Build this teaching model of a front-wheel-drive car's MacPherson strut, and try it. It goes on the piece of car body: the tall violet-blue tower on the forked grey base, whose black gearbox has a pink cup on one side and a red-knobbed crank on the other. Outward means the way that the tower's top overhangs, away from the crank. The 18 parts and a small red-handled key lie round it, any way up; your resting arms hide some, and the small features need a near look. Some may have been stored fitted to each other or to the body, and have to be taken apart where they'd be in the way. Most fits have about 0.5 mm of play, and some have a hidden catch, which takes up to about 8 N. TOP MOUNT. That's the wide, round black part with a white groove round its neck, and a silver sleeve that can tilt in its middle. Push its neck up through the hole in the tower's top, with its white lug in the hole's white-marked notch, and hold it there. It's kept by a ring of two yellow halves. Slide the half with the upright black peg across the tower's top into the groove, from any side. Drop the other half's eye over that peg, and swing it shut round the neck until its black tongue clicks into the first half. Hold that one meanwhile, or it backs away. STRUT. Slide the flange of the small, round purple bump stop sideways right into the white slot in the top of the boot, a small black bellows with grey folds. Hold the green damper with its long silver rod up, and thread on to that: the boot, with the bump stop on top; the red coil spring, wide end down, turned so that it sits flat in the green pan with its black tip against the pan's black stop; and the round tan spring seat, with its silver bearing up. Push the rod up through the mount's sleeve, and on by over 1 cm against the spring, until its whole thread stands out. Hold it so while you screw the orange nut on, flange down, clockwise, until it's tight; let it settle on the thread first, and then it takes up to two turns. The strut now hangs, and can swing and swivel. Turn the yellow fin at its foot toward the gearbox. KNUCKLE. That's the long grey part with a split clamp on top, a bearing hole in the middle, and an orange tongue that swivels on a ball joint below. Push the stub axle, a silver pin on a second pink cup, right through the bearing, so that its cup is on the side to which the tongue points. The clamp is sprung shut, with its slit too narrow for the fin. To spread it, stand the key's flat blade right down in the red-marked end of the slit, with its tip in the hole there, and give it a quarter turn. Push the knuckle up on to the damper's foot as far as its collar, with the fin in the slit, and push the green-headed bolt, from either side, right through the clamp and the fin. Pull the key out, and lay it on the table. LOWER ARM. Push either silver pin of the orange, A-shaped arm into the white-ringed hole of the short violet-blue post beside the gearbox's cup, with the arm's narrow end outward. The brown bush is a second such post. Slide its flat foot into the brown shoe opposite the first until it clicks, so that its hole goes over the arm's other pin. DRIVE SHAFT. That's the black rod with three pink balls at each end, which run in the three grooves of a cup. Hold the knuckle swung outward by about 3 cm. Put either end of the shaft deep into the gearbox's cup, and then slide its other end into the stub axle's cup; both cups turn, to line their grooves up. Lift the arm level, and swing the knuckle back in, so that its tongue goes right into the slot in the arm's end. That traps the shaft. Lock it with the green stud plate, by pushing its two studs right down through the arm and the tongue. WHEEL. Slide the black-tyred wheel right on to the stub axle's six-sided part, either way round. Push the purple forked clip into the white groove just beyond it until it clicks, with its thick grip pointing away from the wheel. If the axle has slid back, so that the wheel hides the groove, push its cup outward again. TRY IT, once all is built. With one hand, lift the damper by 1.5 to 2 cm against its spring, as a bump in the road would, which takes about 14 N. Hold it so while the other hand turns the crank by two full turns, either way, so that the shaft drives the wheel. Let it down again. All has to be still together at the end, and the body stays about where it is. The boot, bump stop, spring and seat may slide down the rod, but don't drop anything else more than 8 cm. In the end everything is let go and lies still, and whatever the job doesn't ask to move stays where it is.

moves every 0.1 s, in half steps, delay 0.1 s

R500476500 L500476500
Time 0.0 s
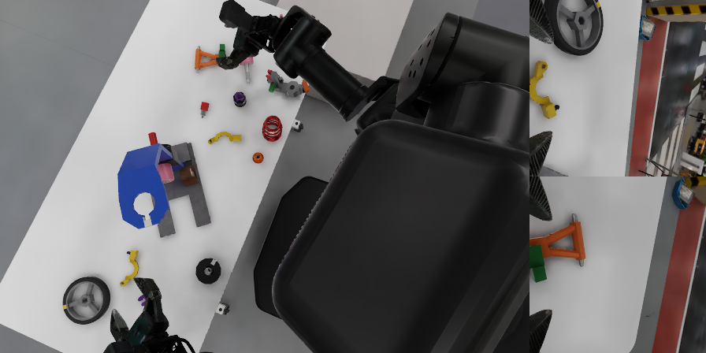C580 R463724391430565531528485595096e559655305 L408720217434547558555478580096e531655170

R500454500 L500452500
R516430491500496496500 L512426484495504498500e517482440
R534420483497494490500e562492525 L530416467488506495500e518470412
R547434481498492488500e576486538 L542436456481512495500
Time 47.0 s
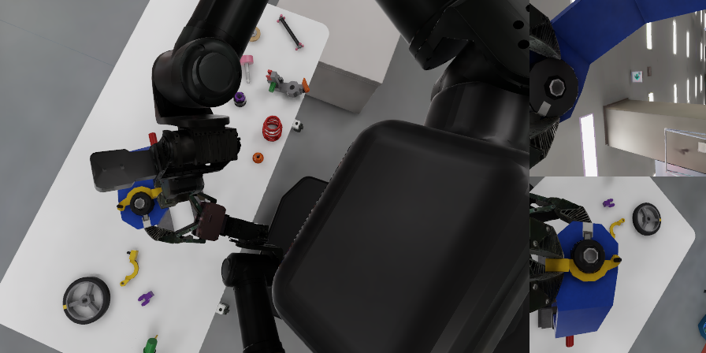C580 R447661270452587488474499596016e515588351 L436665264415451520476501403068e504656183

R501504506
R501504506498500497490 L500496500
R500504504 L500496500
R500504504 L500496500
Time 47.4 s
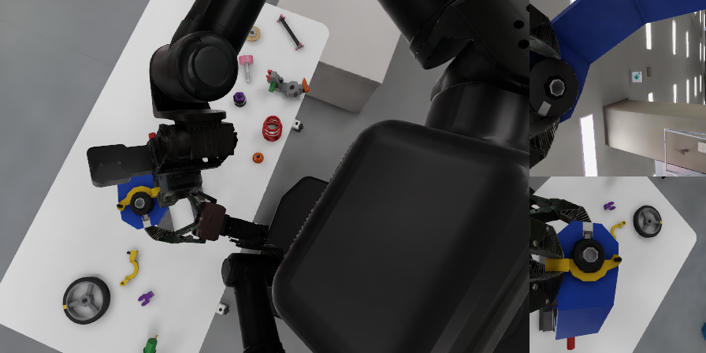C580 R447661271453587486473502596016e516588351 L436665264415452521476501403068e504656183

R500504504 L500496500
R500504504 L500496500
R500504504
R500504504
R500504504
R500504504
R500504504
R500504504
R500504504
R500504504
R500504504
R500504504
R502504503
R503504501
R503504498
R505504497
R506504494
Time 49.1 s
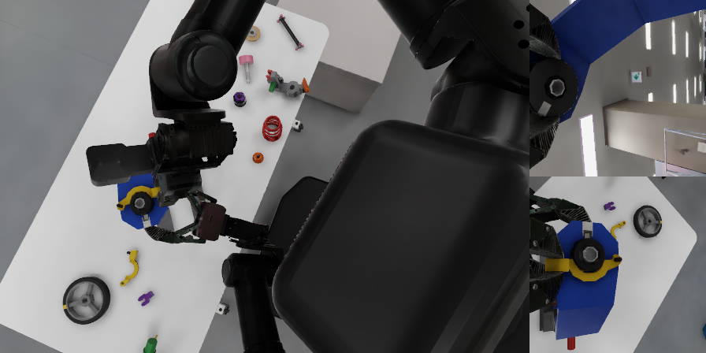C580 R447661271454587486474502597016e516588351 L436665264415452521476501403068e504656183

R505504493
R506504490
R508504489
R507504487
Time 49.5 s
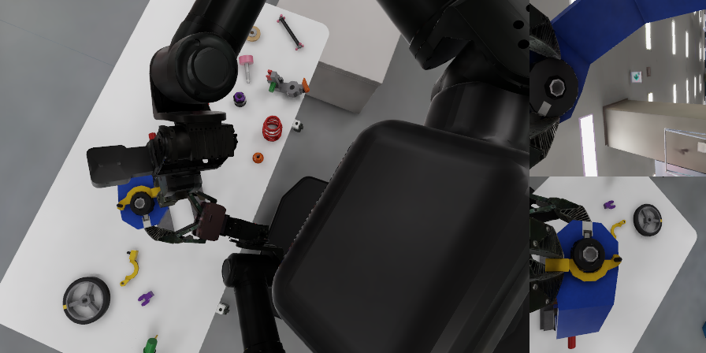C580 R447661271453587487474501597016e516588351 L436665264415452521476501403068e504656183

R508504486
R507504487
R507504487
R509504488
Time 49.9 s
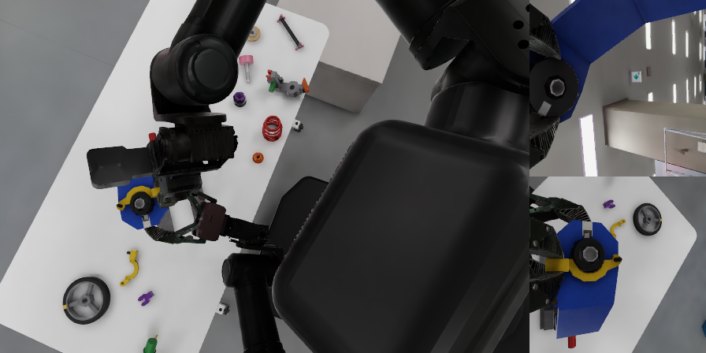C580 R447661271453587487475501597016e516588351 L436665264415452521476501403068e504656183

R508504489
R508504489
R508504489
R508504489
R508504489
R508504489
R508504489
R508504489
R508504489
R508504489
R507504492
R506504494
R504504500
R503502505496498497490
R503502505
R500504509500500496490
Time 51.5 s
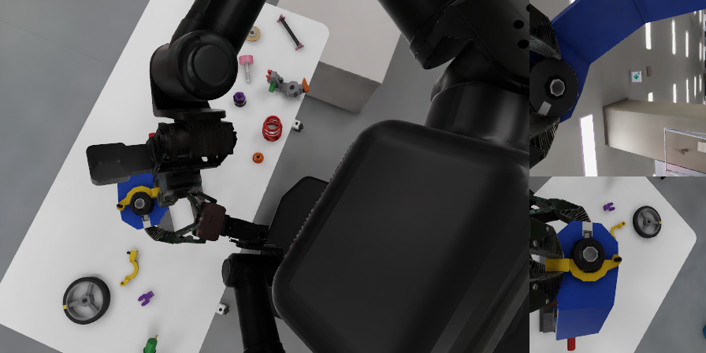C580 R447661271454587485474503597016e516588351 L436665264415452521476501403068e504656183

R500504512
R501504513502500495490
R503504510503500494490
R504504507
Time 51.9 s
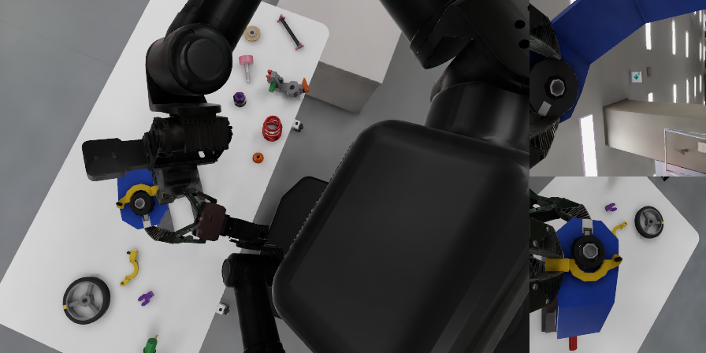C580 R447661272456588485474504597016e516587352 L436665264415452521476501403068e504656183

R504504503
R504504503
R505504502
R504504500
R504504500
R505504502
R505504502
R504504500
R504504500
R504504500
R504504500
R504504500
R504504500
R505504502
R504504500
R504504500
R506504499503500498490
R507504496
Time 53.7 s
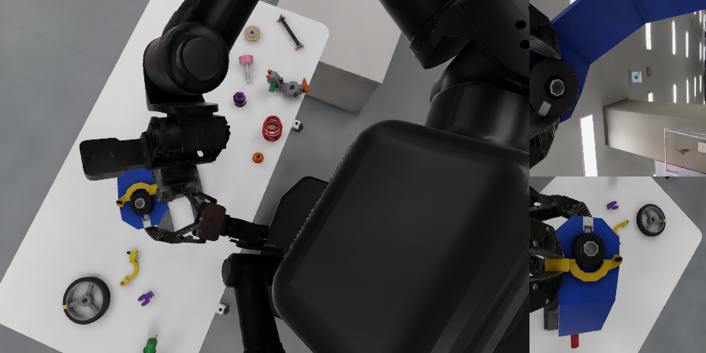C580 R447661273457589486474503597016e516587351 L436665264415452521476501403068e504656183

R507504492
R507504492
R508504489
R508502489
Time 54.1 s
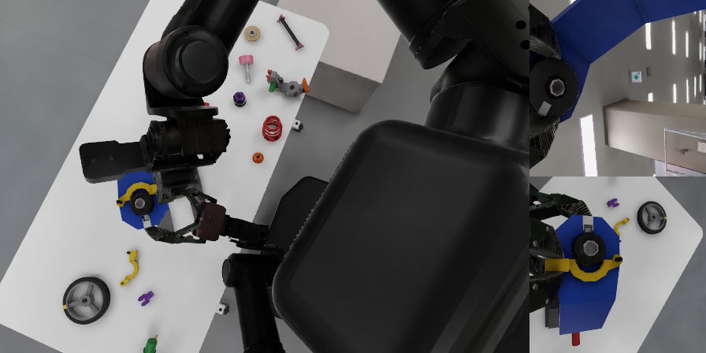C580 R447661272457589487475502597016e515587351 L437665264415452521476501403068e504656183

R508504486
R508504486
R510502485
R510502485
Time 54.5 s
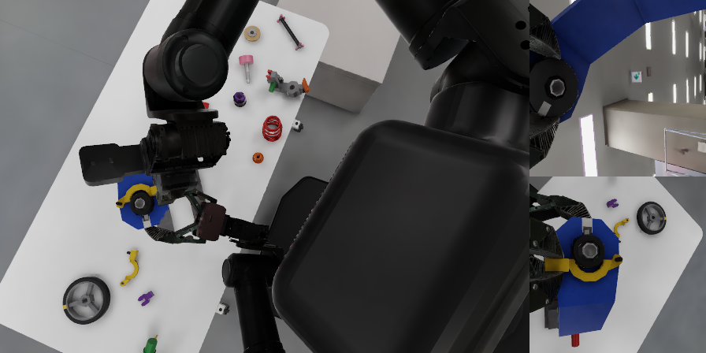C580 R447661272456589488475501597016e514587350 L437665264415452521476501403068e504656183

R510504485
R508502486
R508502486
R508502486
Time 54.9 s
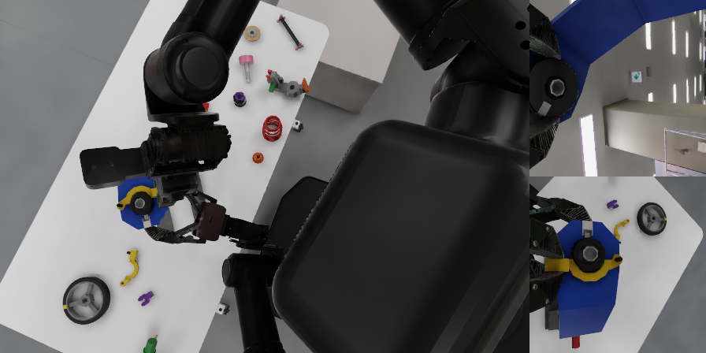C580 R447661271457589488475501597016e514587350 L437665264415452521476501403068e504656183

R508504486
R508502486
R508502486
R508502486
R508502486
R508502486
R508502486
R508502486
R508502486
R508502486
R508502486
R508502486
R508502486
R509502491
R508502493
R506502499
R503502505
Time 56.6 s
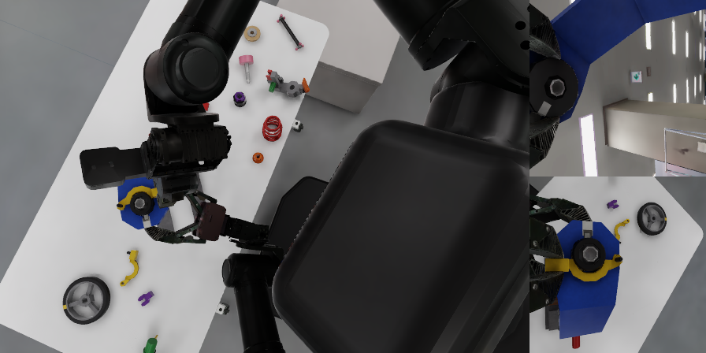C580 R448661271457589488475501597016e514587350 L437665264415452521476501403068e504656183

R503502510
R501502513
R502502512
R503502510
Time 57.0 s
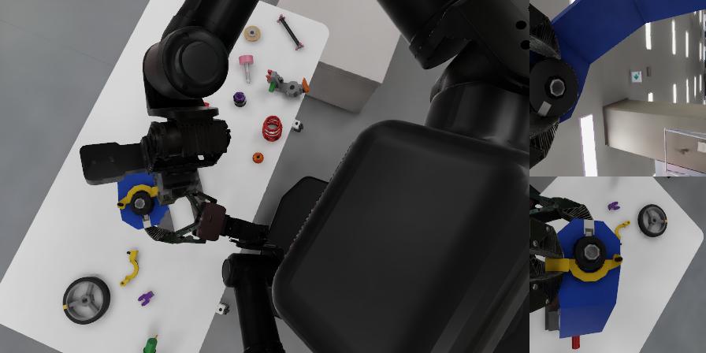C580 R448661272457589486474502597016e515587351 L437665264415452521476501403068e504656183

R504502503
R505502497
R505502497
R506502494
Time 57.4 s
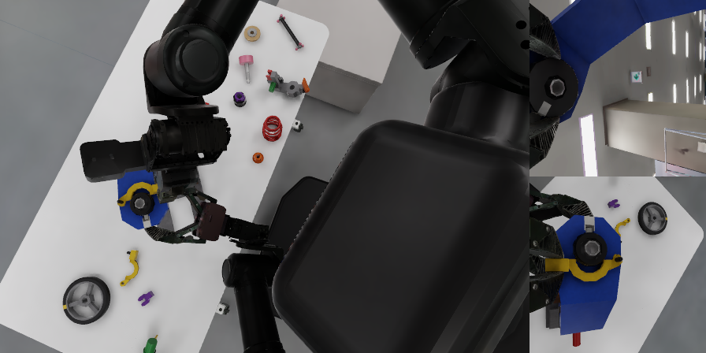C580 R448661273457589487475502597016e515587351 L437665264415452521476501403068e504656183

R507502492
R506502490
R506502490
R508502489
